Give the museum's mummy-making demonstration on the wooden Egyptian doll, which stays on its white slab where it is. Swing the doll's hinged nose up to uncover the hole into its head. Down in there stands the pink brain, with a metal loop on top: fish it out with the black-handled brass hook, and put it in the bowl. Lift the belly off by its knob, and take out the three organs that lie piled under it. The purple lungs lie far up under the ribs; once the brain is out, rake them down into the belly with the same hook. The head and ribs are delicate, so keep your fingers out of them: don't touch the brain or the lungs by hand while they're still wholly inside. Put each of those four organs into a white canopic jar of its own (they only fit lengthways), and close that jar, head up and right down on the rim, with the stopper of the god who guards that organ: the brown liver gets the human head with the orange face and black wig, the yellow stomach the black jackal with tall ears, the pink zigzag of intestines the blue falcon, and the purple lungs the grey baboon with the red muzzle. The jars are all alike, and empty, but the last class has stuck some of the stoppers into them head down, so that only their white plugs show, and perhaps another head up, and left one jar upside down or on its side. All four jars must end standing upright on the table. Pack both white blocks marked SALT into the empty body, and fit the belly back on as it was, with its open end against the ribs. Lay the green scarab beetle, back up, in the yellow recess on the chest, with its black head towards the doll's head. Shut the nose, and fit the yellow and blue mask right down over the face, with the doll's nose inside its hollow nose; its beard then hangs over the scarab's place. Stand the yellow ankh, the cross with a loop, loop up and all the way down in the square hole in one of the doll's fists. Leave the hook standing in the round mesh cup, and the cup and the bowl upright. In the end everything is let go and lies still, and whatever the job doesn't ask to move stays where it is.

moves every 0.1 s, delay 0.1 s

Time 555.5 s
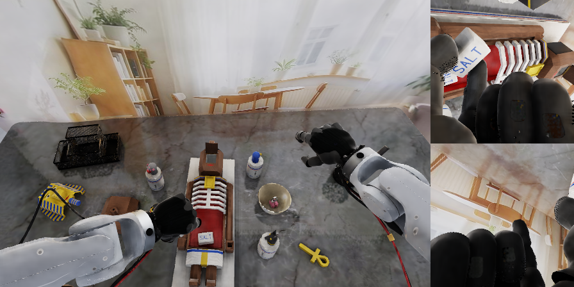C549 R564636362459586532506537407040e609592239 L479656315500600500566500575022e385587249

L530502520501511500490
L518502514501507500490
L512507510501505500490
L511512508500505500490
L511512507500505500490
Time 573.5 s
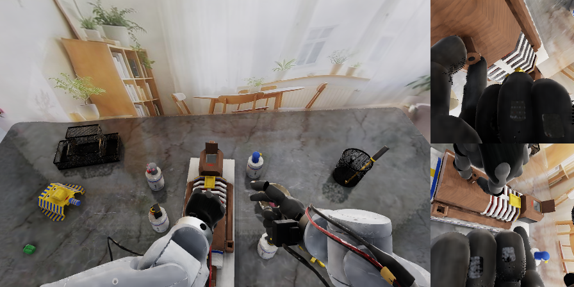C549 R521625318425501566486402485058e599604219 L496654317517599500505500600012e408608250

L501500499500499499491
L501500499501499498491
hold
hold
hold
hold
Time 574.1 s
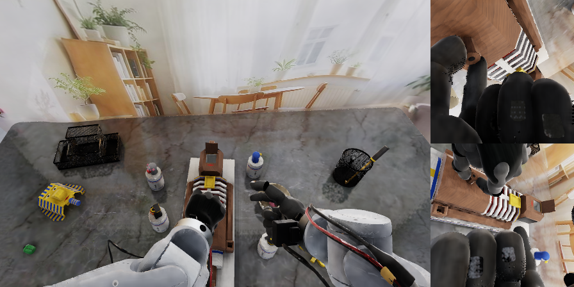C549 R521625318425501566486402485058e599604219 L497655317519598501504499600012e408608250

hold
hold
L500500501
L500500501500501501491
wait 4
L499502500
L499505500
L500504500
L500502500
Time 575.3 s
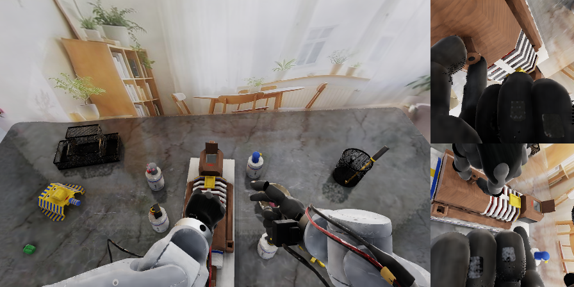C549 R521625318425501566486402485058e599604219 L496655317518598501505499600012e408608250

hold
hold
L500501500499499500521
L500500500500499500521
L500500500500500500514
hold
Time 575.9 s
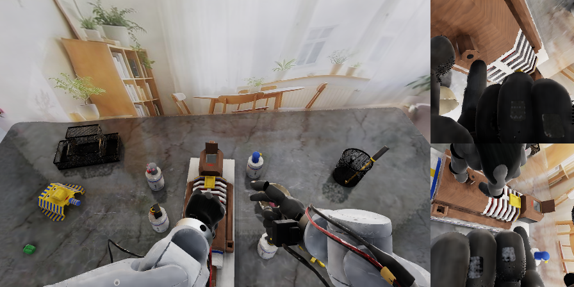C549 R521625318425501566486402485058e599604219 L496655317517598500504499600027e409608250

hold
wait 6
L499489500
L498479500
L499482502
L500492502
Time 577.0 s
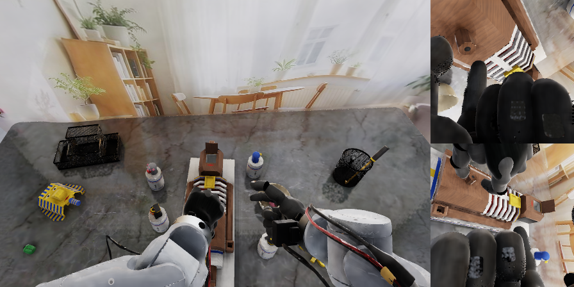C549 R521625318425501566486402485058e599604219 L496652316517599499505500600028e408607250

hold
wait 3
L505497500501501499500e504504497
L517491500502503497500e513512488
L529484500504505495500e525523475
L530481501504504494500e535529461
